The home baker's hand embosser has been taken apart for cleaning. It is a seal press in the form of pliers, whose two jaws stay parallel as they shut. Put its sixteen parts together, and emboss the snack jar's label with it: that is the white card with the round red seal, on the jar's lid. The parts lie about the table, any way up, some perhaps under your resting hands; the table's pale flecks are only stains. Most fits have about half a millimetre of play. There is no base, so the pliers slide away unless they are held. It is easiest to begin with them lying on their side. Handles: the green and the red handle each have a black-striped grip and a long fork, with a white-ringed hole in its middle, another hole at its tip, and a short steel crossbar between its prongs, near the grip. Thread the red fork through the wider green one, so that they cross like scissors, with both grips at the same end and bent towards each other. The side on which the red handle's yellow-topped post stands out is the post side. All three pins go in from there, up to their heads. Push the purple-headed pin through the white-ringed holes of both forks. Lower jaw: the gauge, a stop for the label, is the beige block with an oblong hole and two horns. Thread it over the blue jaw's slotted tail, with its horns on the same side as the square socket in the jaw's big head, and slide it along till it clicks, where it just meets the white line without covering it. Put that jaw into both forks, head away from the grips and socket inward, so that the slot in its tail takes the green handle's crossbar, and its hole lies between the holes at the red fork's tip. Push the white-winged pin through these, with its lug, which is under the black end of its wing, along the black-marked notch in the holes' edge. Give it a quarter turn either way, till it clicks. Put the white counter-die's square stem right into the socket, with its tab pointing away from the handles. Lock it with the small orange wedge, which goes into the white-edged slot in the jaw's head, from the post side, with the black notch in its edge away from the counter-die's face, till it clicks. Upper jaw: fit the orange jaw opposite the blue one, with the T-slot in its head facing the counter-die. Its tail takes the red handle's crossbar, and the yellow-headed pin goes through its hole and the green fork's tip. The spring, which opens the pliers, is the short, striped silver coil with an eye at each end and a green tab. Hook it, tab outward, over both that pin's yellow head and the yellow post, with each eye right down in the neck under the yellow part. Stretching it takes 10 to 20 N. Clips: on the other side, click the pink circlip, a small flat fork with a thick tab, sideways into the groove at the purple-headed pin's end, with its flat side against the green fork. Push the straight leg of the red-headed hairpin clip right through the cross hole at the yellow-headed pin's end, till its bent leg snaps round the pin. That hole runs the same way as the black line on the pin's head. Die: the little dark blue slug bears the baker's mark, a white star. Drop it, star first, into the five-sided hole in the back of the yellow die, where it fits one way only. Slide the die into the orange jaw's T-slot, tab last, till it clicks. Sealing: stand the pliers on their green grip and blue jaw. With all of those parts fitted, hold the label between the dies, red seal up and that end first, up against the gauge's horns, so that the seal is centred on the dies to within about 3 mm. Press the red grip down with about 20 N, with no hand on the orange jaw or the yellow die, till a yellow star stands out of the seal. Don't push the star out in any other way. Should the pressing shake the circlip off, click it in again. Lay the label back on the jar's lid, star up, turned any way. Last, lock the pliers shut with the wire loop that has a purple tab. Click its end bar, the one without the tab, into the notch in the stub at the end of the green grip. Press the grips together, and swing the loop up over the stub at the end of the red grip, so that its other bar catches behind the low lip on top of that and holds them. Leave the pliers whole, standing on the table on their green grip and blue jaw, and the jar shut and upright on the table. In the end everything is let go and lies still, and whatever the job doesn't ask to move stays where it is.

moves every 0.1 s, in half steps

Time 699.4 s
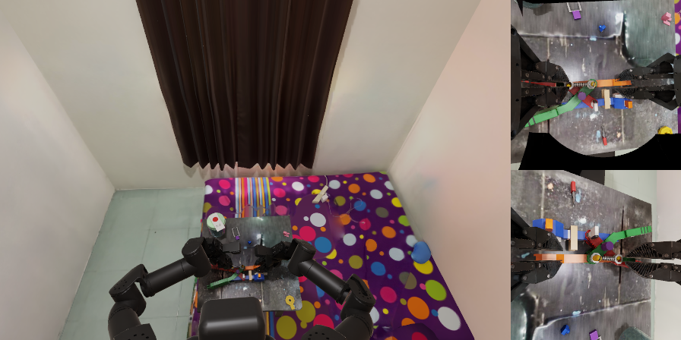C549 R508824369448585495490500600016e592745305 L476814366534594501503500400008e397748310

R527510512499506494490 L478504506
R527510512501506494490 L480504506
R527508512501506494490 L481502508
R527508512501504494490 L478502506
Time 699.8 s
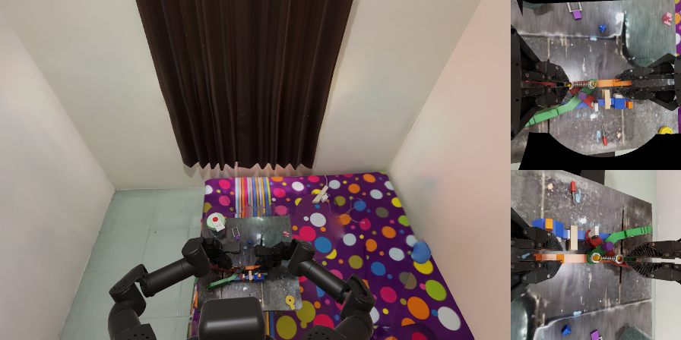C549 R508824369448585495491500600016e592745305 L476814366534594501504500400008e397748310

R527508512502504496490 L480502506
R527510512500504496490 L480502506
R529510513499506494490 L478504506
R527508512501506494490 L478504506
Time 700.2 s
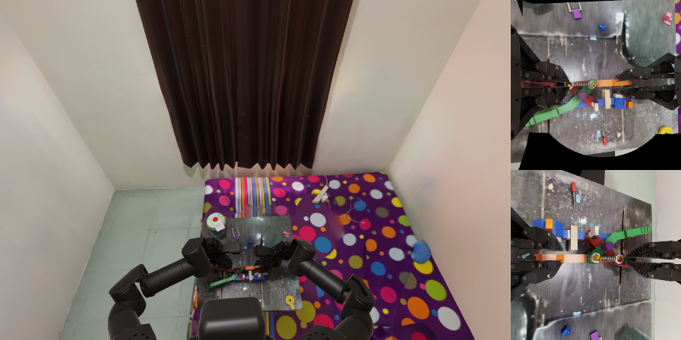C549 R508824369448585495490500600016e592745305 L476814366534594501504500400008e397748310

R527508512501506494490 L479502508
R527508514501506494490 L479502508
R527508514501506494490 L479504508
R527510514501506494490 L481504508
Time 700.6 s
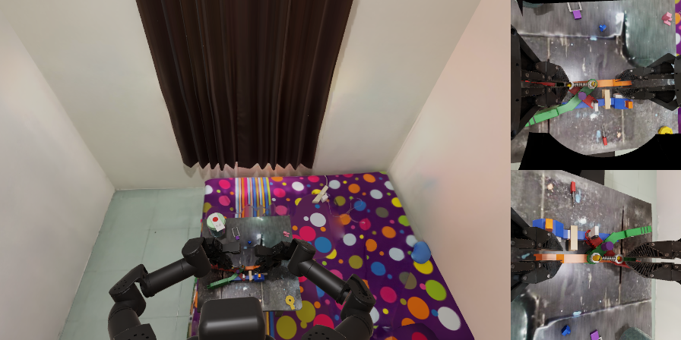C549 R508824369448585495491500600016e592745305 L476814366534594501504500400008e397748309

R527510512501504494490 L480502506
R527508512501504494490 L480502506
R527508512501504494490 L478502504
R527508512501506494490 L478500502
R527510514501506494490 L478502502
R529510513501506494490 L480502504
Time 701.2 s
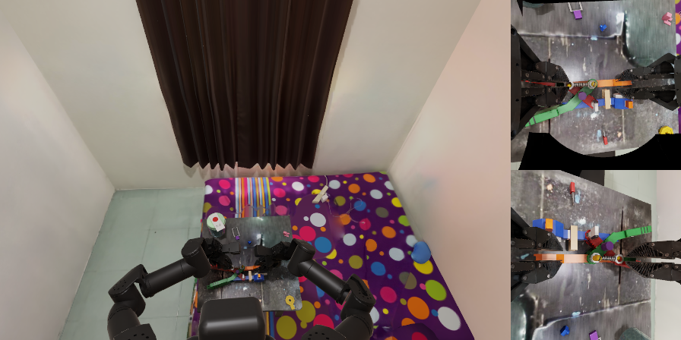C549 R508824368448585495491500600016e592745305 L476814365534594502504500400008e397748309

R529510513501506494490 L480502506
R529510513501506494490 L480502506
R530510515501506494490 L480502506
R530510515501506494490 L480502504
R529510513501506494490 L480504504
R529510513499506494490 L480502506
R530510515501506494490 L480502506
R529510513501506494490 L480504506
R529510513501506494490 L480502506
R530510515501506494490 L480502506
R530510515501506494490 L480502506
R529510513501506494490 L480502502
R529510513501506494490 L480502500
R530510515501506494490 L482502502
R530510515501506494490 L482502502
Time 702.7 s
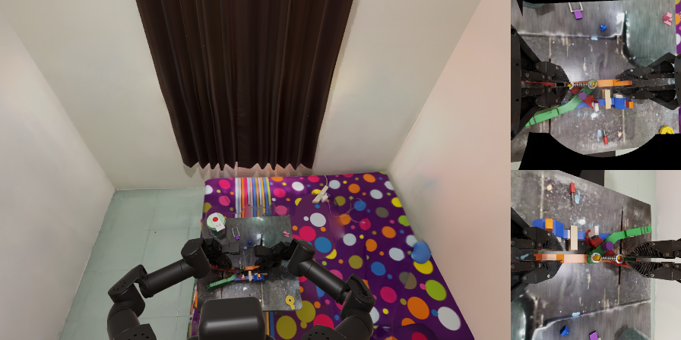C549 R508824368448585495490500600016e592745305 L476814365534594502504501400008e396748309

R530510515501506494490 L482502502
R530512515501506494490 L482502504
R530512515501506494490 L482504504
R530510515501506494490 L482504502
R532510515501506494490 L482502504
R532512515501506494490 L482502504
R530512515501506494490 L482504502
R530510515501506494490 L482504502
R532510515501506494490 L482502504
R532510515501506494490 L482502504
R530510515501506494490 L482504502
R530510515501506494490 L482504500
R532510515501506494490 L482502498
R532512515501506494490 L482502498
R532512515501506494490 L482502500
R532512515501506494490 L482504500
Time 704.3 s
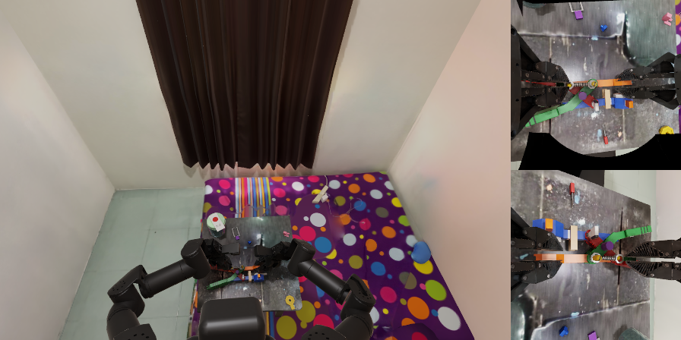C549 R507824368447585494490500599016e592745305 L475814365534594502504501400008e396748309

R532512515501506494490 L482504500
R532510515501506494490 L482504502
R532510515501506494490 L482504502
R532512515501506494490 L482504502
R532512515501506494490 L482504502
R532510515501508494490 L482504502
R532510515501508494490 L482504502
R532510515501506494490 L482504502
R534510517501506494490 L482502500
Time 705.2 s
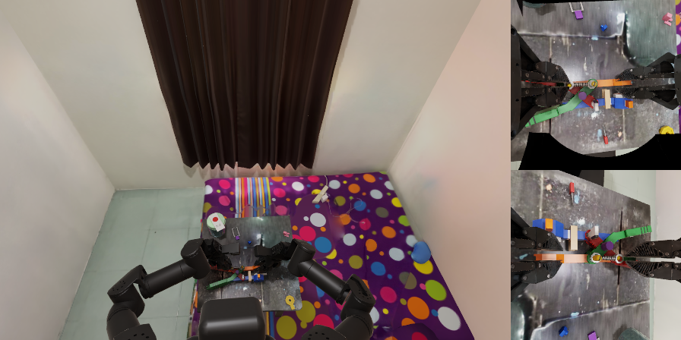C549 R507824368447585495490500600016e592745305 L475814365534594502504501400008e396748309

R534510517501506494490 L482502500
R534510515501506492490 L482504502
R534512515501506492490 L484504501
R534512515501506494490 L482504502
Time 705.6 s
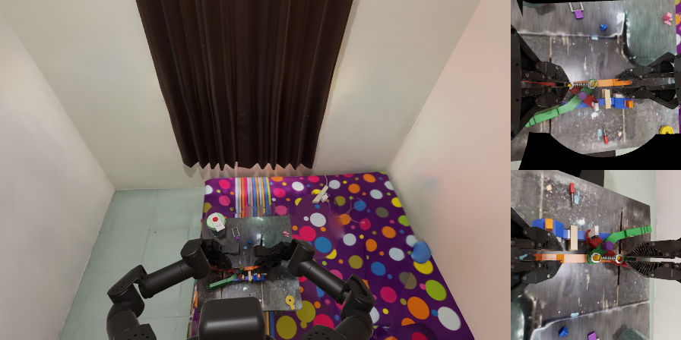C549 R507824368447585494490500599016e592745305 L475814365534594502504501400008e396748309

R534510517501506494490 L482504502
R534510517501508492490 L482508502
R534512515501508492490 L482514502
R532510515501506494490 L482520502
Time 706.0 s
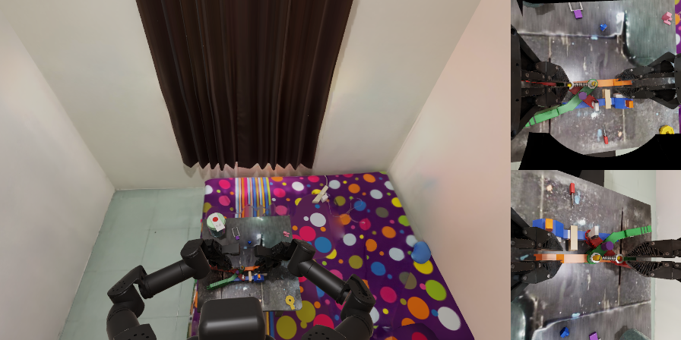C549 R508824368448585494490501600016e592745305 L476814365534594502504501400008e396748308

R530510517501506494490 L482522502
R530508517501506494490 L480516502
R528506516501506494490 L480512502
R528506516501506494490 L480510502
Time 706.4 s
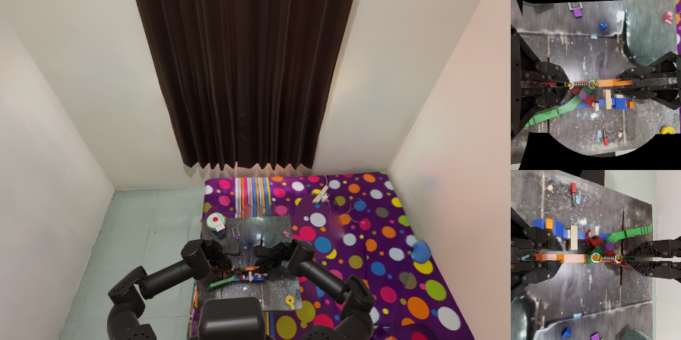C549 R508825368448585494491501600016e592745305 L476816365535594502504501400008e396749308

R528506518502504496490 L478510502
R528506518502504496490 L478510502
R526506516501506494490 L478510502
R526506516501506494490 L478510502
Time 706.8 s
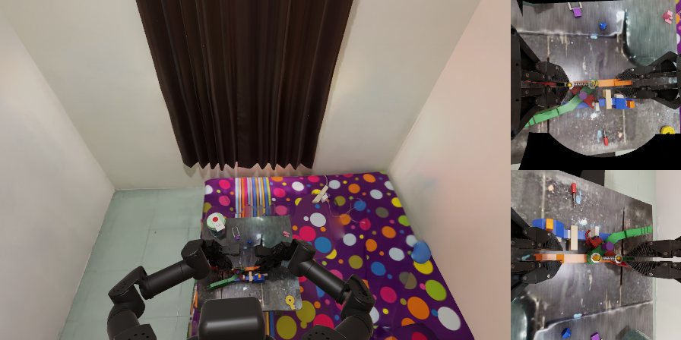C549 R508825368448585494491501600016e592745305 L476816365535594502504501400008e396749308

R526504518503506494490 L478508502
R526504518504506496490 L478508502
R526504518504504496490 L478508502
R528506516502504496490 L478508502
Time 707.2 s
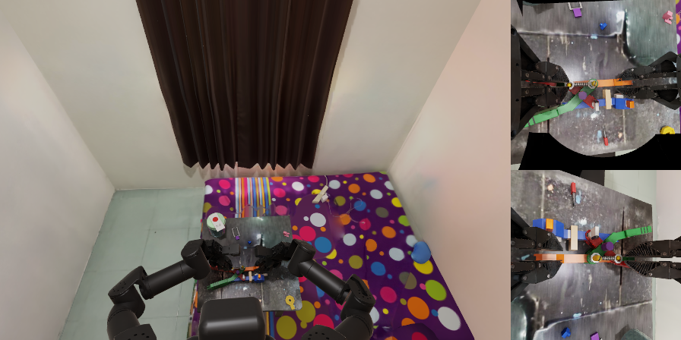C549 R508825368448585494490501600016e592745305 L476816365535594502504501400008e396749308

R528506516501506494490 L478508502
R528506516501506494490 L478508502
R528504516501506494490 L478508502
R526504518501506494490 L478508502
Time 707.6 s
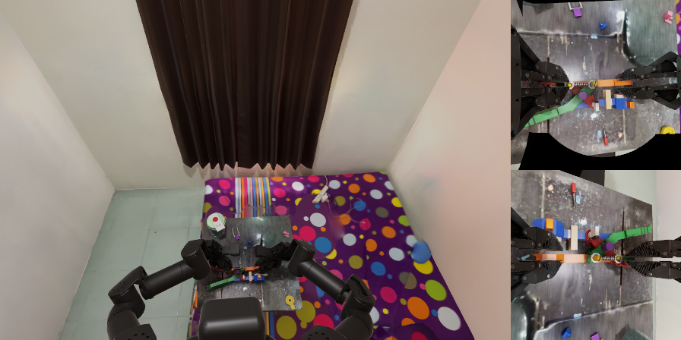C549 R508825368448585494491501600016e592745305 L476816365535594502504501400008e396749308

R526506518502506496490 L478514502
R526506516502504496490 L480520502
R526506516504504496490 L478524502
R526504516503506494490 L478518500
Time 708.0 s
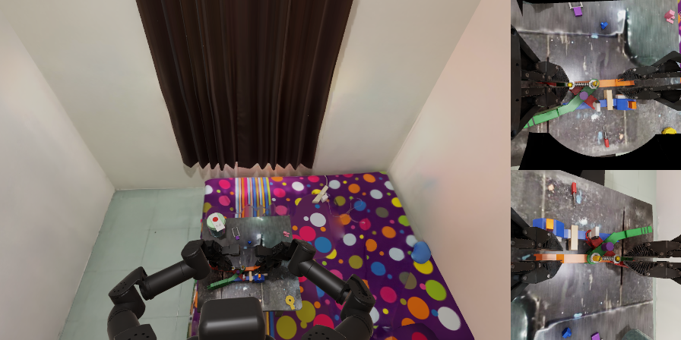C549 R508825368448585494491501600016e592745305 L476817365535594503504501400009e397750308

R526504516501506494490 L480512500
R526504516502504496490 L480510500
R526504516502504496490 L480510500
R526504516502506496490 L480510500
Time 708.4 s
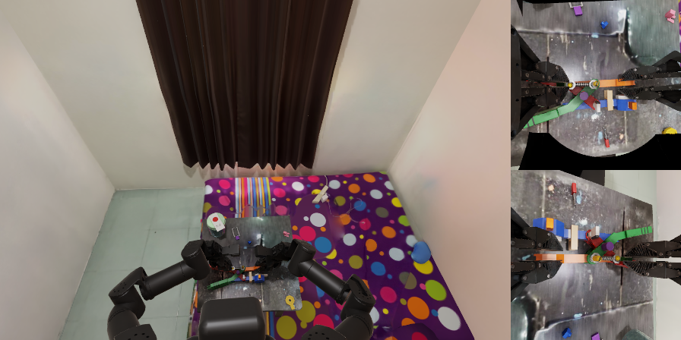C549 R508825368448585494491501600016e592745305 L476818365535594502504501400008e397750308

R526504516504506496490 L480510502
R526504518504506496490 L480510502
R526504516501504494490 L480510500
R526504516501504494490 L480508500
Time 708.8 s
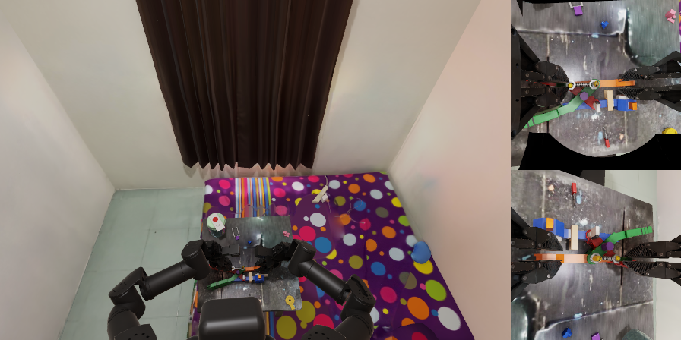C549 R508825368448585494491501600016e592745305 L476818365535594502504501400008e397750308

R524504518502506496490 L480508502
R524504518502506496490 L480508502
R524504518502506496490 L480508502
R524504518504506496490 L480508502
R524504518504504496490 L486508503
R524504518502504496490 L494508505
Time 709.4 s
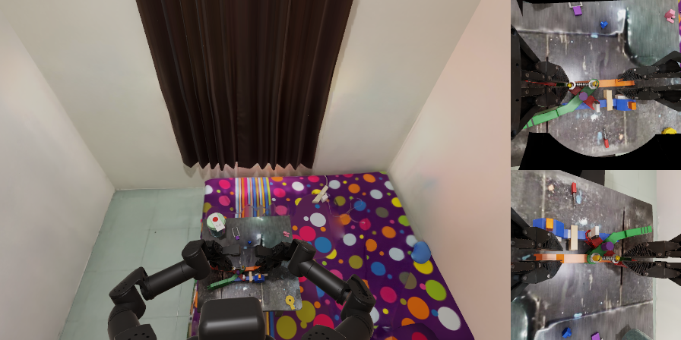C549 R509825368448585494491501600016e592745305 L476818365535594502504501400008e397750308

R526504516501506494490 L490508503
R522504516504506496490 L490508505
R520502516504504496490 L495506507
R521502514 L494506505
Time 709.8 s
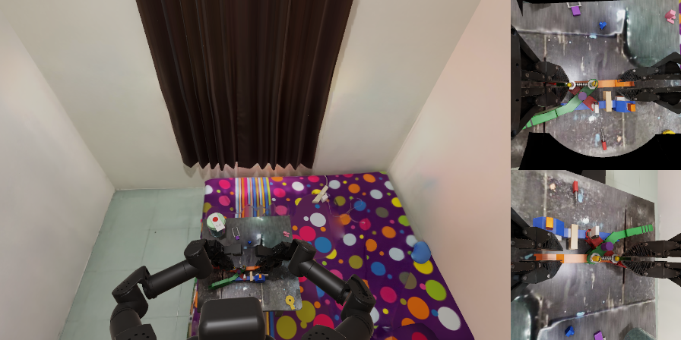C549 R509825369449586495492501600016e592745305 L478818366534594502505501400008e399750309

R519502512 L496506502
R517502512 L500506504
R515500511 L498504504
R513500511 L496504502
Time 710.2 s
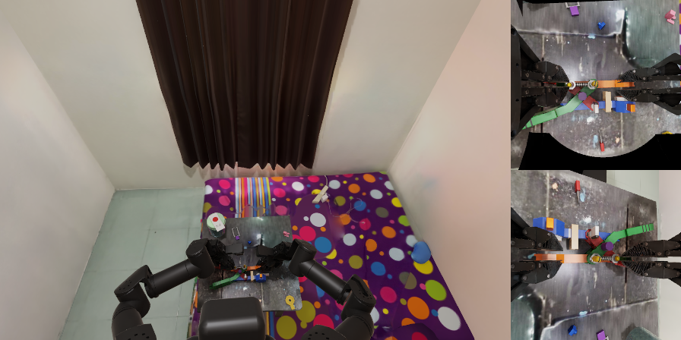C549 R510826369449586495492501600016e592745305 L479819366534594502505500400009e400750310

R511500509 L494504501
R511500509 L492504501
R511500509 L492504501
R511500509 L492504501
R511500509 L492504501
R511500509 L492504501
R511500509 L494502501
R509500507 L494502501
R509500507 L494502501
R509500507 L494502501
R509500507 L494502501
R509500507 L494502501
R509500507500502498514 L494502501500500500514
R509500507500502498505 L494502501500500500508
R507498507 L496502500500500500505
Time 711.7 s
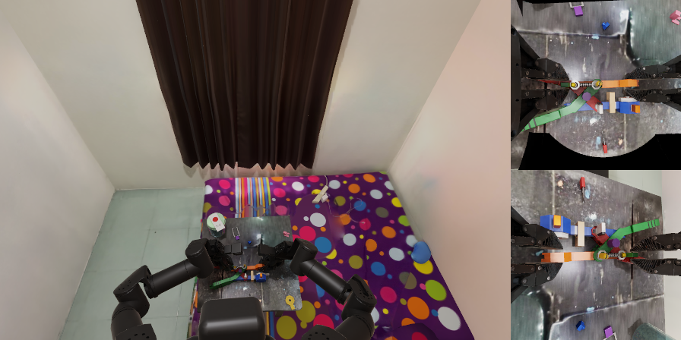C549 R513826371451587497494501600022e593744305 L477819367533595502506500400016e400750310

R490496497 L506498499
R488496497 L508496499
R487496495 L506496499
R502472496 L498472498
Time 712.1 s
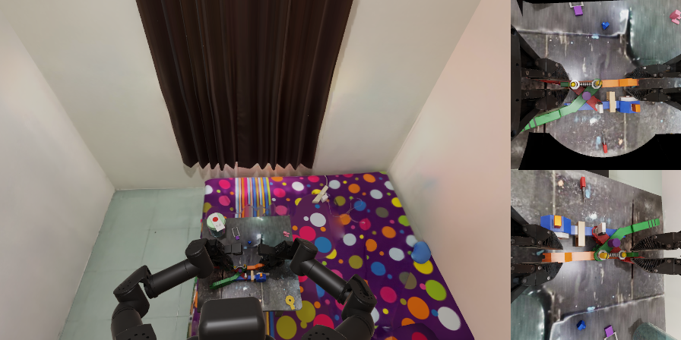C549 R514826371451587497494501600021e594743304 L476819366532595502506500400016e400750310

R516448497 L490446499
R528440497503510506500 L516444504502502502494
R529448491503520506500 L547456508502504504494
R538460478503534508500 L580476501501508506487
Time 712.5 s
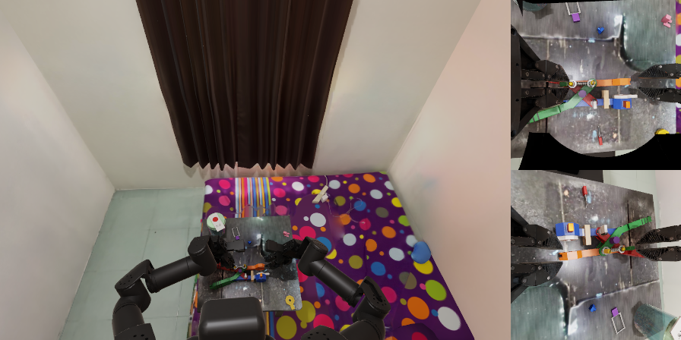C549 R522815372450586505507498600021e601738299 L480811367530596501506500400008e403746314

R542464474503544510500 L589492504501508508490
R553466467503550510500 L572496501501508506500
R551464467503552512500 L548496502
R555464465503552510500 L524496504
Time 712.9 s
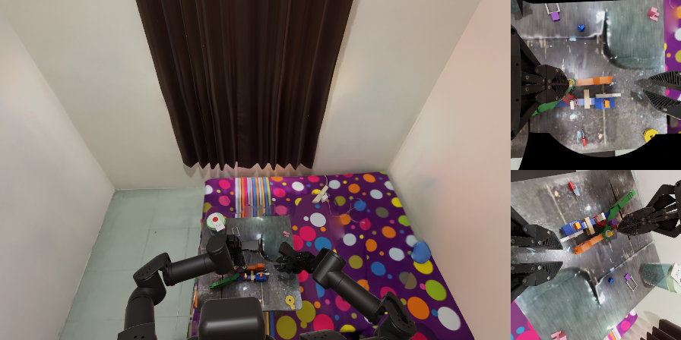C549 R535807368451582529546497589021e612730284 L492811367526597500503499400000e414745320

R557466465503552510500 L514494501
R557466465501552510500 L506494501
R557470467501554510500e530386459 L506494499
R545478470501542508500e517382484 L506494499
